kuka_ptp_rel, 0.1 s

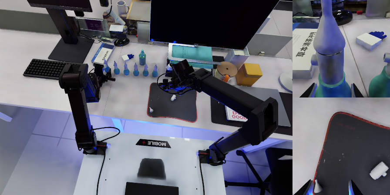R joints 37 87 68 -37 -6 28, 300 -55 132, 34 41 -85, 24 -91 -34, 40. L joints 9 122 38 77 20 3, 477 316 31, 96 -19 -18, -20 -98 1, 38. Camera -156 32 819, 49 2 -87, 7 -100 1

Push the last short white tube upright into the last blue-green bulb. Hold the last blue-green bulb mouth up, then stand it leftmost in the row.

R: PTP_REL {A1 0.12, A2 0.36, A3 0.34, A4 -0.58, A5 0.44, A6 0.64}
R: GRIP(41.4)
L: PTP_REL {A1 0.00, A2 0.18, A3 0.02, A4 0.11, A5 0.00, A6 0.00}
L: GRIP(0.0)
